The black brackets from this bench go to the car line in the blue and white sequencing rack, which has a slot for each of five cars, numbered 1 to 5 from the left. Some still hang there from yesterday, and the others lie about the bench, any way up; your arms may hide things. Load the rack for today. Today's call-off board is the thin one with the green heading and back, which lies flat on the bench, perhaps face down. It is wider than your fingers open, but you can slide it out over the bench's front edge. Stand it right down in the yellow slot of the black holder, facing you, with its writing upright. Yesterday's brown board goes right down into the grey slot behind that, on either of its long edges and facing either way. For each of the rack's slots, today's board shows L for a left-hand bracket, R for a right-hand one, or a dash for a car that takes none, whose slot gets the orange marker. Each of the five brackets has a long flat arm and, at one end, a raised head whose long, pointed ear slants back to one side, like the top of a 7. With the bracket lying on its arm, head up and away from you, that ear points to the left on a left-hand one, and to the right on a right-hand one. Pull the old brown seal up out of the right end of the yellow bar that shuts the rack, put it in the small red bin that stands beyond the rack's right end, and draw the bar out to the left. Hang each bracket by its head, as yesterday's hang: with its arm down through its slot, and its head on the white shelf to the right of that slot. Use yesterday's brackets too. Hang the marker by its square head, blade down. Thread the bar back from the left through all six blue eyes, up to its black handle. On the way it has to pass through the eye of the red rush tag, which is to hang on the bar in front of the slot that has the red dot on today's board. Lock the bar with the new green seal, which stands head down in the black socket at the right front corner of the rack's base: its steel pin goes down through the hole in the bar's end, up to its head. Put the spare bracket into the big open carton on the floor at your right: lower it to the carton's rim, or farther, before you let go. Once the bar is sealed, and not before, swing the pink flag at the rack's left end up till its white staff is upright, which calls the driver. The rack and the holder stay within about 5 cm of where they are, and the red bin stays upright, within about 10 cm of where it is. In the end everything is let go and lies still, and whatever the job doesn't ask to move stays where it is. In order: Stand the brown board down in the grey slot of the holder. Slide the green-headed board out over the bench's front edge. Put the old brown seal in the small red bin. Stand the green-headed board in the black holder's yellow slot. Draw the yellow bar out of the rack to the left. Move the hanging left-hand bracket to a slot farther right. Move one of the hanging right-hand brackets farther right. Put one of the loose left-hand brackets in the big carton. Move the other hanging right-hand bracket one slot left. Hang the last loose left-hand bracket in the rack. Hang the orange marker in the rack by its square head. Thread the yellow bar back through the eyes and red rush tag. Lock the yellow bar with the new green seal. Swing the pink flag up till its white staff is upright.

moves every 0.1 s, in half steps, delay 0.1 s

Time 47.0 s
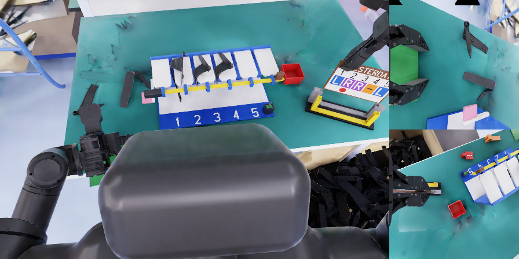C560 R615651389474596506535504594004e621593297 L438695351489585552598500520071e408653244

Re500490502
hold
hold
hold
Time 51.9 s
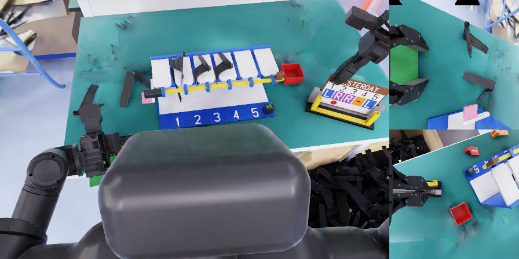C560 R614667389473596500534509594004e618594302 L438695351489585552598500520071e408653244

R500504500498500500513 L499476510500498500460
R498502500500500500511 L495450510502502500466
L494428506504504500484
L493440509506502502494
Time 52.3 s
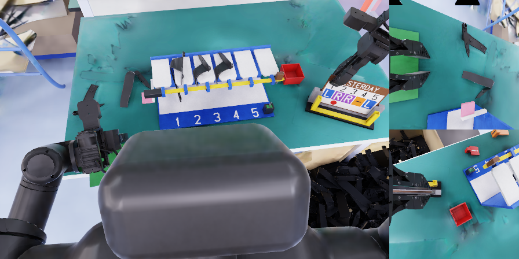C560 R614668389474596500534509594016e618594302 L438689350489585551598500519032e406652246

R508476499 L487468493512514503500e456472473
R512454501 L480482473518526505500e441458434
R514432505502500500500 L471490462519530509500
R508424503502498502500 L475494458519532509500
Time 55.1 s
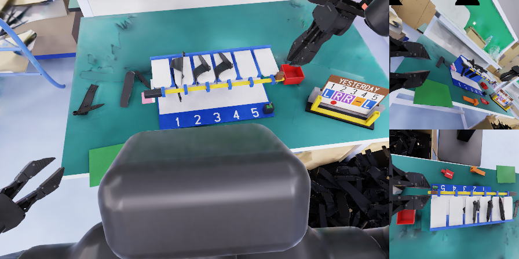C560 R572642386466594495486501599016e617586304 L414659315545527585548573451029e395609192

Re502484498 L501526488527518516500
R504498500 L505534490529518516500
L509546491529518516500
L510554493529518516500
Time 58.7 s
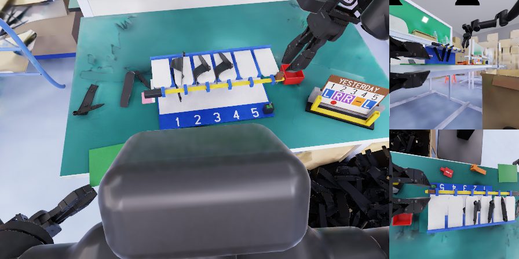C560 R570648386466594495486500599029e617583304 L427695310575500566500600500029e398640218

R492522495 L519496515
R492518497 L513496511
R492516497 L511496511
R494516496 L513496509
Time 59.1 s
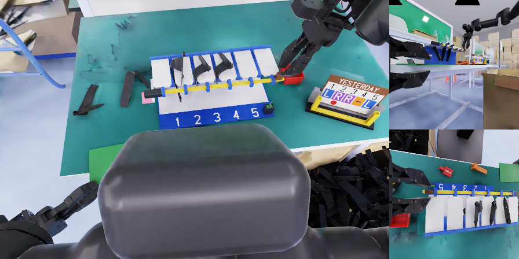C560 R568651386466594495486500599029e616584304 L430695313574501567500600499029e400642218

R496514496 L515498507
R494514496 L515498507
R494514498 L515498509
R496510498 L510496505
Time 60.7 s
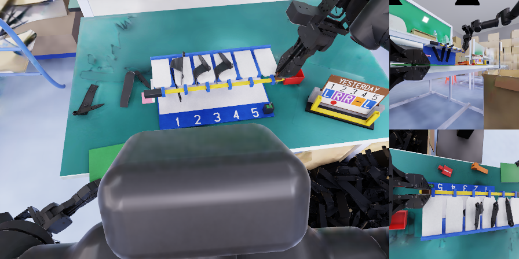C560 R567655386466594495485500599012e616585305 L433694315574500567500600500004e402644219

R500500500500500500489
hold
hold
hold
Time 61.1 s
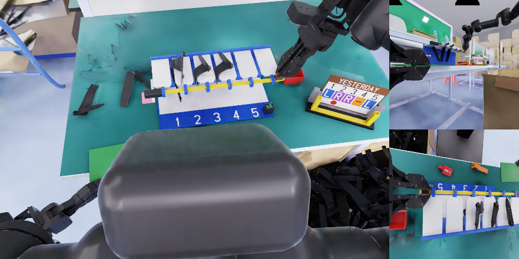C560 R567655386466594495485500599012e616585305 L433694315574500567500600500004e402643218

hold
R500480500 L500474494
R500462500 L501448486
R502446506 L503420480500500498497
R507444510504500500490 L504408476
R528472528514500495490 L509428487489496491497
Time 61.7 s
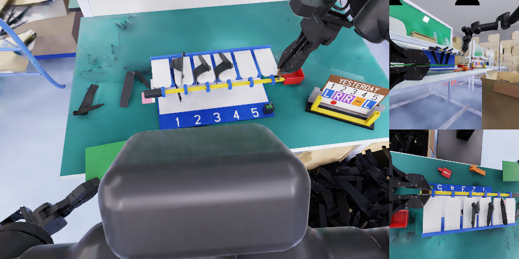C560 R567648385466594494485501599012e616583304 L434683312574500567501600498004e402641213

R549500545523500490490 L516456499479492483497e492472471
R547510535518500493490 L514476501483492487497e482468477
R542522531516500493490 L520490497481496489497
R545530541521502488490 L522484500479494485497
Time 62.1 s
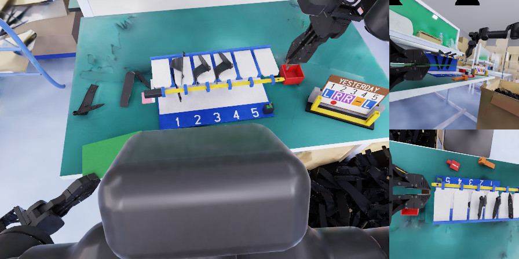C560 R574647393471596507483488598012e618583303 L436674312571502571511599487004e401636207

R547534537519502487490 L520484503481494485497
R537538537517500485490 L522484502481496485497
R535544544517502483490 L522482504479494483497
R525542536513502483490 L520484503481494485497
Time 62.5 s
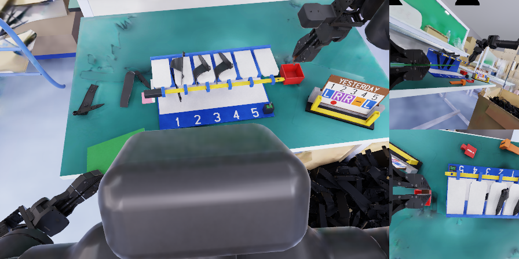C560 R583654402482596522483475595012e618585303 L440670313567505574522594473004e399632204

R523544536513502483490 L522484500481496485497
R523548542517502481490e487528511 L524480504479494483497
R523546534513502483490e489528511 L522482502481496485497
R514550529511502487490 L524482502481496483497
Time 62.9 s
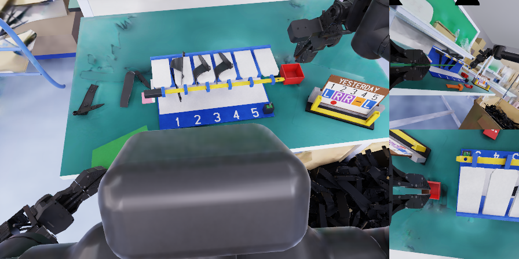C560 R588663411495594533480467592012e616588305 L443667315564509576534585461004e398627200

R516556533513504485490 L525478508479494481497
R513552519507502487490 L524480504483496485497
R506554506502500494490 L529474510481498483497
R506558506 L533468518474496478497
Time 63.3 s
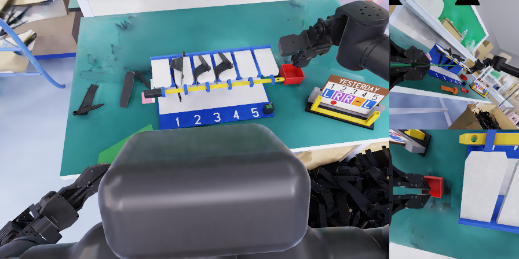C560 R591673416503592540478462590012e613592307 L447664317562513577546574451004e397623198

R502562498 L542460523474500474497
R502554496 L544458525474502472497
R502530498 L544456533476504472497
R502510498 L547452539478506471497
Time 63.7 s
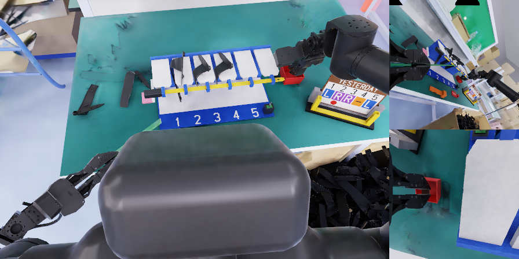C560 R591683417504592540478462590012e610596309 L453657322564517575559552438004e393620201

L547450543480508471497
L545450543484510473497
L532464530491508483497
L530464532493508482497
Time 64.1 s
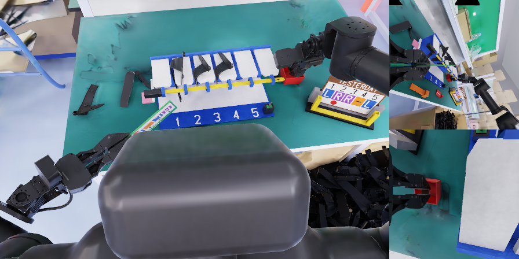C560 R592684416504592540478462590012e610597309 L461649331570515570564529429004e387623211

L537460541488508475497
L531464540493508480497
L524470534495508484497
L522472532495508484497
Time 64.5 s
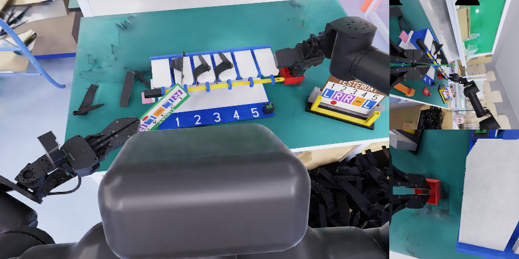C560 R591684416504592540478462590012e610597309 L468643338575509565564514424004e385626221

L520474529497506486497
L516478523497504488497e510526527
L511482517497504490497
L509484515499504492497
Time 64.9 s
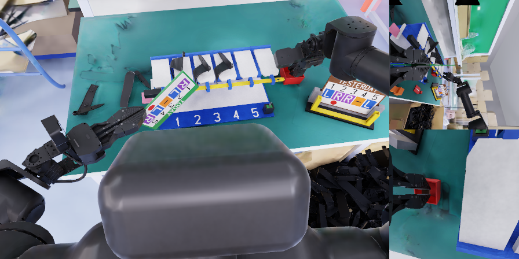C560 R591684416504592540478462590012e610596309 L471639343579504562561505421004e385631228

L507486514500502494497
L507488512500502494497
L507488510
L505490510500502496497
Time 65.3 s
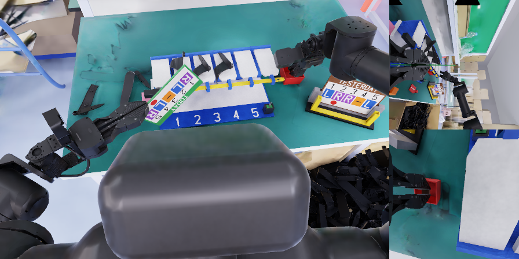C560 R592684416504592540478462590012e610596309 L473637345580502560560502420004e386633231

L505488510500502494497
L505490510
L502492506
L500494502
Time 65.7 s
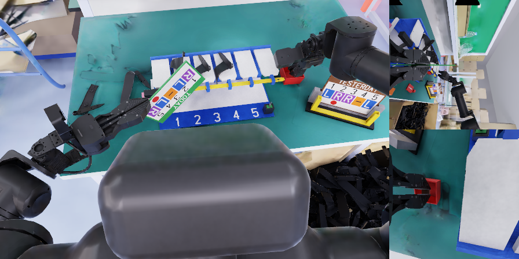C560 R592684416504592540478462590012e610596309 L474636347581501559559500419004e387634233

hold
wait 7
R500500500500500500514 L504496504495502492497
R500500500500500500513 L509492509491502485497
R500500500500500500511 L515492513488502477497
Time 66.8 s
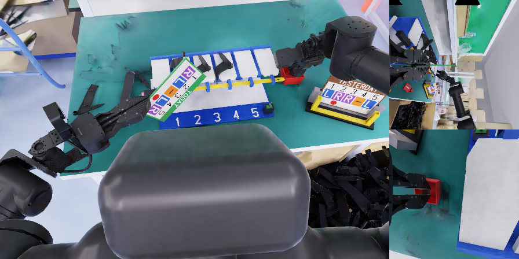C560 R592684416504592540478462590016e610596309 L474634348581498559559496419004e388636233

R500500500500500500505 L517490515486504471497
R497476490 L519490517484504467497
R496452478 L519488519482504467497
R494434476502502500500 L521490517484504471497
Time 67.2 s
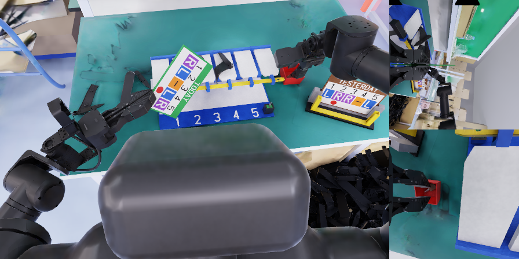C560 R591681415504592539478463590024e612595308 L478631351580486558554475419004e393642236

R490432477500504502500 L519490517486504473497
R487448485 L515494511489502481497
R473454490498508506500 L513496509491502483497
R459452487493516511500 L513494509489502481497
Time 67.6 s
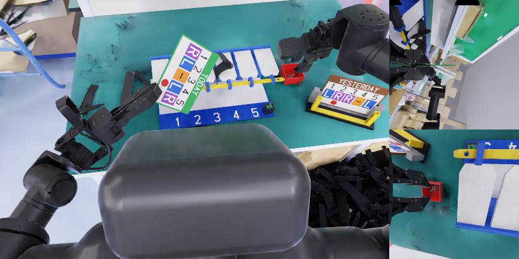C560 R589670410504592538482463591024e616591304 L481629354578477558546458422004e399647238

R445444490493516513500 L515494511488504479497
R464462497498508506500 L509496507493502488497
R464466497496510506500 L510498505493502488497
R455460489491518511500 L513494509491502483497
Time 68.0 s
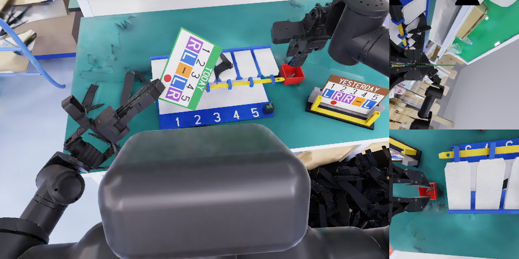C560 R582662408501594533493467594024e615588306 L482628356576472559539448424004e403650239

R437446492493518513500e475498522 L515494511488502479497
R458462497497510508500e485504513 L511498507493502488497
R458468495497510510500 L511498507493502488497
R455462487491518513500 L511494511489502481497
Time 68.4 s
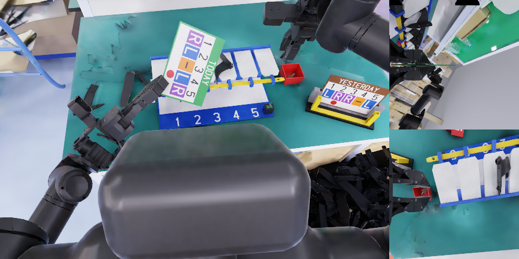C560 R573653406498596528507472596024e611587310 L484626358573466560532439427004e407653240

R439448490491518515500 L517494511488504479497
R464466499497510508500 L512498505493502488497
R466468496495512510500 L511496507491502485497
R457462489489518517500 L515492511488504477497
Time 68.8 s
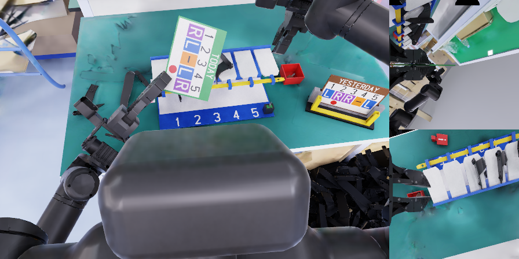C560 R564646404492597523519479596024e607585313 L486624360569461561523431431004e412655241

R451456493493514517500 L517494509489504481497
R455460493491516521500 L517492513486504479497
R453460489488520527500 L519488515484504471497e550518502
R455462491488520531500 L523488514484504469497e552518502
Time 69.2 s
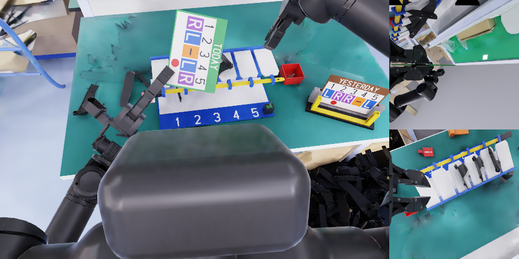C560 R555638401481597517533490594024e603583316 L489622363563456564508422438004e418658242

R461470491488516533500 L519490515486504471497
R473482492488514535500 L515494513488502479497
R481490493489512537500 L513496509491502485497
R489496493489514537500 L508498503495502492497e495498508
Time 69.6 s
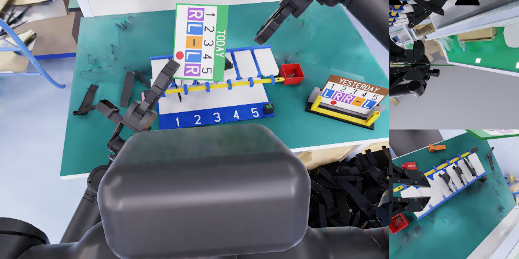C560 R547632399459590512543507590024e602585317 L491620366555451567492417445004e427661243

R490498495488512535500 L506502500e481496509
R489498493488512535500 L506502498
R490498495489512537500 L506502498
R491498493489512537500 L504502498
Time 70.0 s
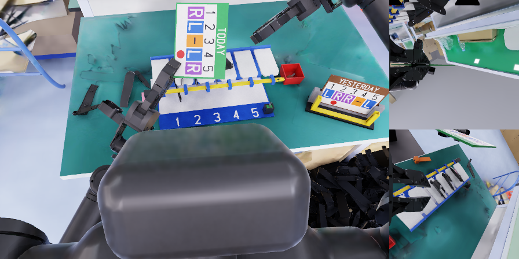C560 R544630398437577510546526585024e604591314 L492620366554450568490416447004e426660244

R491498493489512537500
R489492485487510537500 Le484496507
R491490481486510535500 Le483496509
R488488475484510535500e509548479
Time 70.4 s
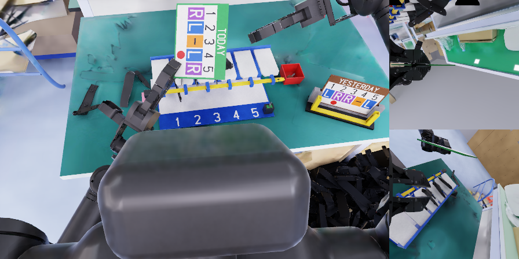C560 R541627396419559509542546578024e607598311 L492620366554451568490416447004e424660244

R488486469484510535500e508550477
R481480461482508535500
R483478457482508535500
R483472453482506535500
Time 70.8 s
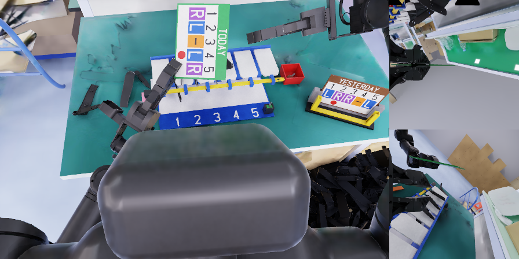C560 R537622389408537509533564570024e609607306 L492620366555451568490416447004e424660245

R482474449482504531500
R490486467487504519500
R492488472491502515500e518510475 Le488496507
R490484471491502515500e524504472 Le486496507
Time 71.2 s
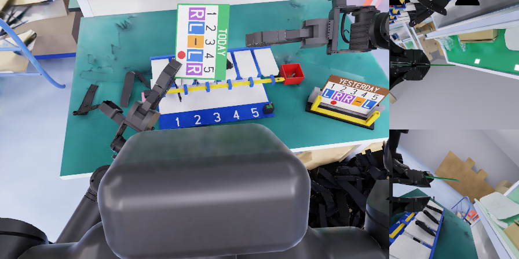C560 R534616381402519509521576562024e609616301 L492620366554451568490416447004e423660245

R496496472489502511500
R492496476491500511500
R495496482495500508500
R495498484496500506500e523492480
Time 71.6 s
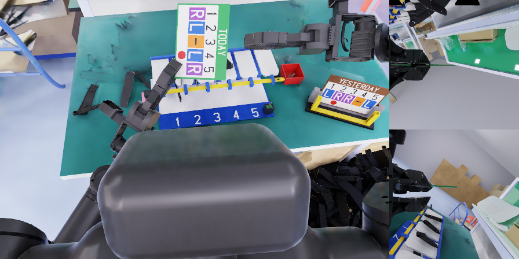C560 R533613376401511510514581557024e612617297 L492620366555450567490416447004e422659245

R495498486496500504500e527484480
R499508488494500500500
R495504488
R497500488496500502500
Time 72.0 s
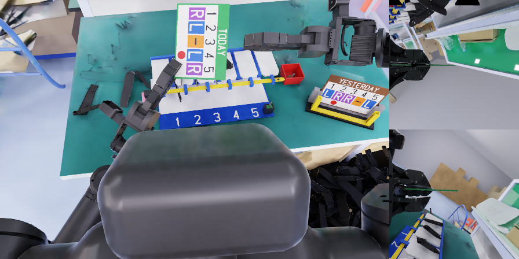C560 R532612374401507509511583555024e615616294 L492620366555450568490416447004e422659246

R497496488496502504500
R499500492e515492485
R500504496e513488491
R500510498
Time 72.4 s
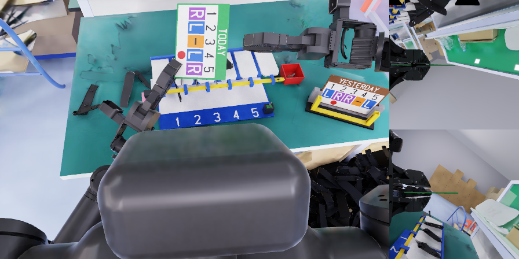C560 R531610372401505510510584554024e617616292 L492620366555450568490416447004e422659246

R498504498
hold
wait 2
R480502501
R462504503
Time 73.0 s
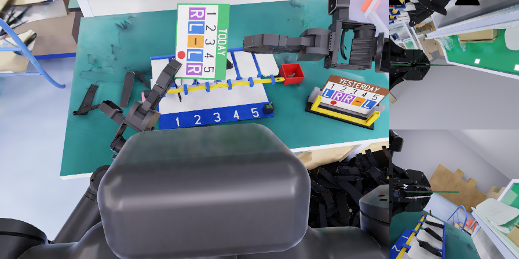C560 R531611372401506510510584553024e617615292 L492620366555450568490416447004e422659246

R470500498
R474500500
R470500504
R468500500
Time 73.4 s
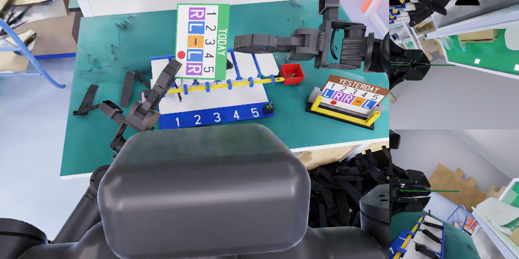C560 R525612373401506511511584553024e615617294 L492620366555450568490416447004e422659246

R478498500
R482498501
R484498501
R484500499
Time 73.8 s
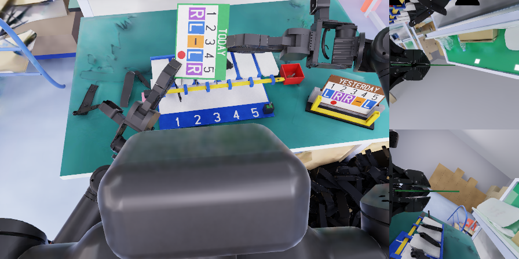C560 R521612373401506510510584553024e613618295 L492620366555450568490416447004e422659246

R484500499
R484500499
R486500501
R490498501500500498500
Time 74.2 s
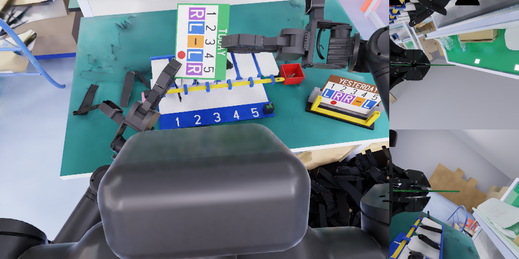C560 R518612373401506510510584553024e612619296 L492620366555450568490416447004e422659246

R494498500
R496498498
hold
hold
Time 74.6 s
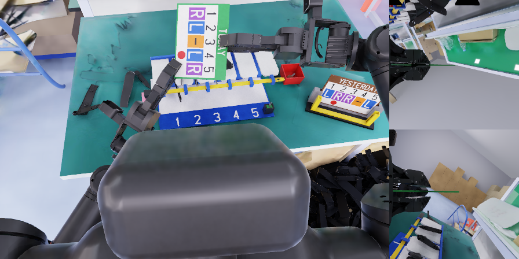C560 R517612374401507511511584554024e612619296 L492620366555450568490416447004e422659246

R498500498500500502475
R498500498500500502475
R500500500500500500484
hold
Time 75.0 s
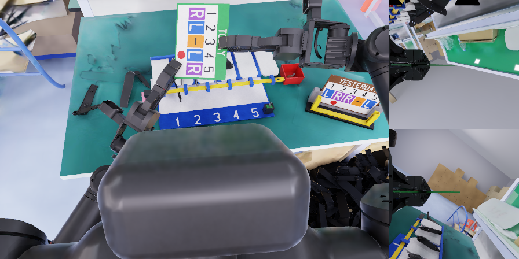C560 R517612373401506510510584554004e612619296 L492620366555450568490416447004e422659246

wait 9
L500500500500500500533
L500500500500500500533
L500500500500500500526
R498492494 L498500500500500500510
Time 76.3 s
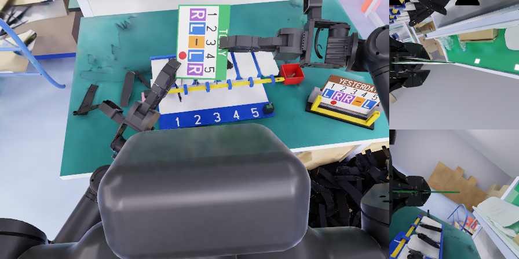C560 R517613374401508511512584553004e612619296 L492620366555450567490416446030e421659245

R498492496 L485514483
R498496498 L470528466
L465550462494498500500
L466556466490494501500
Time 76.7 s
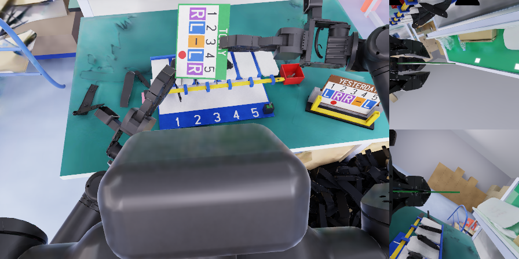C560 R517612374401507511511584554004e612619296 L489623361555450567490416446035e419658241

L474548474492496501500
L492552497486492503500
L501566518478486504500
L507570520476488504500
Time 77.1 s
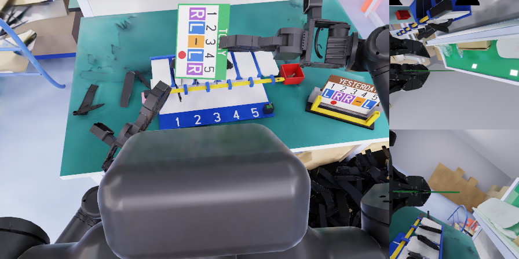C560 R517612374401507510511584554004e612619296 L485634359551457574494412453035e418657234

R516500503502496494496 L499572518474488504500
R533500508501494486496 L489572517472486502500
R535496514503498486496 L491558509476490502500
R545494517505496484496 L472546500476492502500
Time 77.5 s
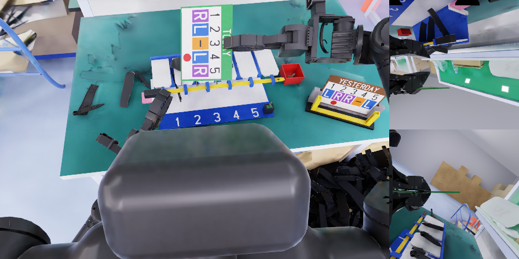C560 R520612374401512507514583554004e612615299 L484647362545472585499405469035e422658230

R559502516504492476496 L450542496474490500500
R556494520505494480496e514430521 L451536493478492500500
R555492518507494479496e513428517 L447530492478494500500
R566508519506494472496 L437528492474494500500
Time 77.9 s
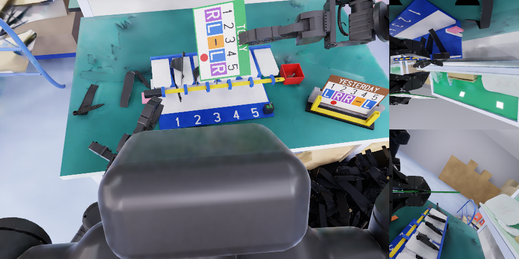C560 R530612376403525502521579558004e613604303 L476655362540488591500401486035e420655224

R559500518504494476496 L439524492478494500500
R561500516506492475496 L471512516488496499500e502500500
R569508515506492473496 L499508538494498500500
R559506516506494477496 L507502542
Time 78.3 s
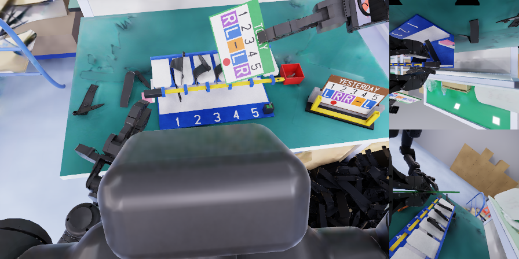C560 R545614380410543497532571563004e614592307 L468659364537499593500400499035e417654223

R561512514506494475496 L511504535
R569518513508492473496e502454500 L514506533
R563516514506494477496 L512504529
R567520511506494475496 L507502516
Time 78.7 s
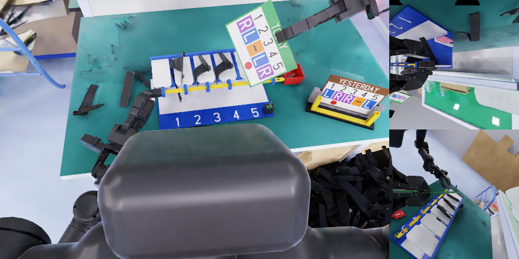C560 R555616382417556494538563568004e614584307 L470659370537499593500400499035e420657228

R571524511508492473496 L502504506
R565522509506494477496 L502506502
R565524507506494477496 L500506500
R571528507508494475496 L500504500
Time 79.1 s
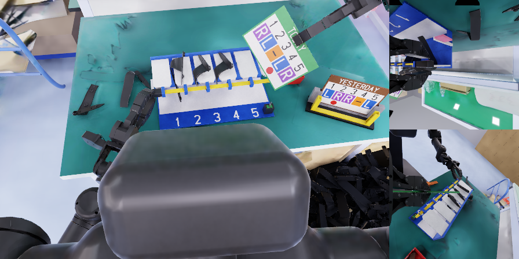C560 R568620383428569493543553573004e614580307 L470659372537499593500400499035e420657230

R569526507506494477496 L500504500
R568528503506494477496 L500504500
R568530501506492475496e511484487
R566528499506492477496e511484487
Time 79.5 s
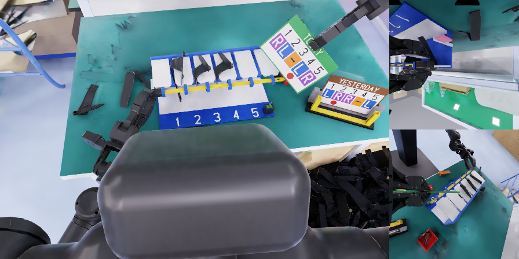C560 R581626384441581493546541578004e615579306 L470659372537500593500400499035e420657230

R568528499506492477496
R572532495506492475496
R566530493506492477496
R566530491506490477496
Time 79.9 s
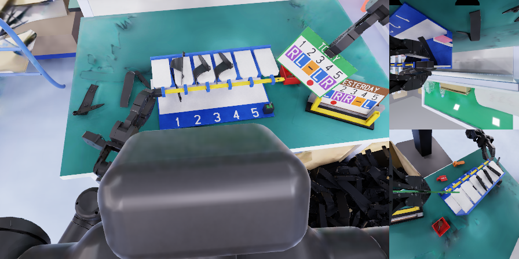C560 R594632384456589493547530583004e617578303 L470660372537500593500400500035e420657230

R567532487504490476496
R563530487504492478496
R563530485505490480496
R567532483504490478496
